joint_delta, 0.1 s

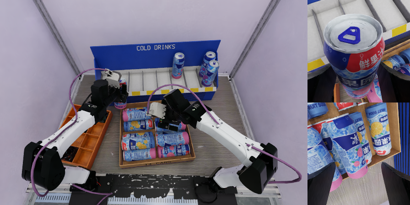R joints 41 82 75 -48 -2 -43, 277 -86 199, 39 40 -83, 92 -16 35, 79. L joints -19 81 59 0 -1 2, 423 173 226, 88 -28 -38, -31 -95 -2, 64. Camera -95 -21 892, 56 2 -83, 1 -100 -2

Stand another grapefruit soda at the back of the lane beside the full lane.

R592514512315530477501 L504484499566503490459
